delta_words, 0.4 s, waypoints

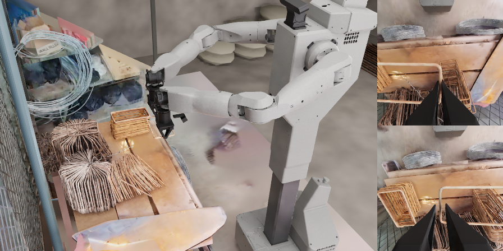R -162 1105 1718, 1 100 0, 28 0 -96, 20. L -109 1109 1532, 1 100 0, 29 0 -96, 5. Base. Camera 1333, 0 56 83, 100 0 0

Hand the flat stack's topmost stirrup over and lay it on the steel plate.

R up 22 away 2 tipaway 0 open 1 L right 1 near 1 ccw 1 close 5 B500500500
